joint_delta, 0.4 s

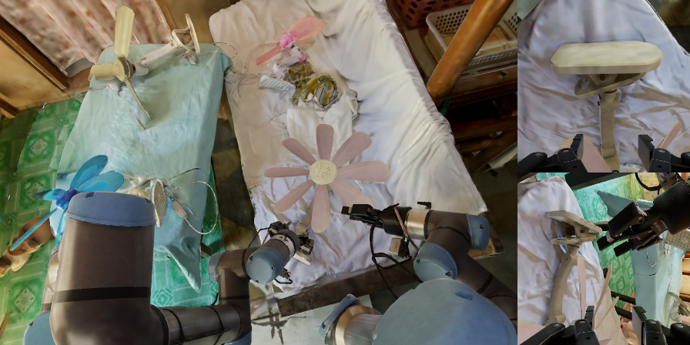R joints 50 -88 145 -123 -44 -39, 390 -276 147, 23 74 -64, 8 64 77, 44. L joints 11 -52 124 -185 -65 -51, 347 -136 41, 48 -26 -84, 41 91 -5, 61. Camera 141 -98 1027, 37 10 -92, 12 -99 -6

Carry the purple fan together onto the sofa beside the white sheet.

done
